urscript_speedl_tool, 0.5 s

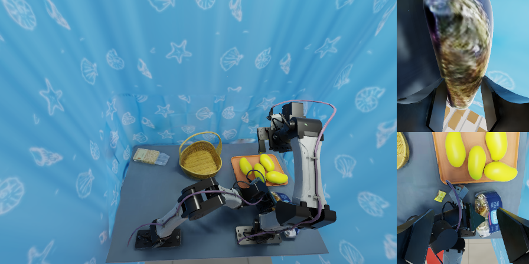R 315 575 400, -1 89 46, 100 -1 4, 87. L 383 831 237, 86 50 8, 48 -86 14, 42. Camera 893, 0 75 66, 100 -1 0

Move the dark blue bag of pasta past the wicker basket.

speedl(in_tool([0.000, 0.000, 0.000, 0.00, 0.00, 0.00]), a=5) # right
rq_move(0) # right
speedl(in_tool([0.007, -0.103, 0.049, -0.15, 0.07, 0.07]), a=5) # left
rq_move(255) # left
